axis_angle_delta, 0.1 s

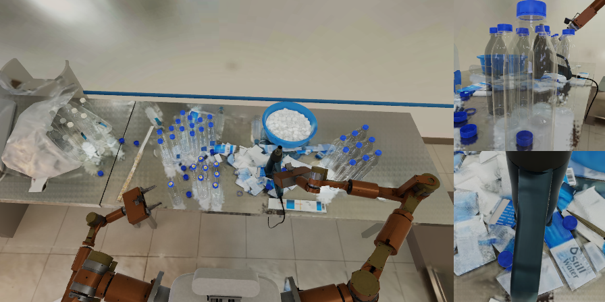R 552 -262 206, 68 22 -70, 32 -95 1, 84. L 421 349 143, 43 -87 22, -90 -44 0, 84. Camera -82 0 1304, 56 1 -83, 4 -100 1

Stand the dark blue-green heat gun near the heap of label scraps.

right position: 0.6 0.4 -1.0; rotation: 0.12 -0.43 -0.90 1.2
left position: 0.0 0.0 0.0
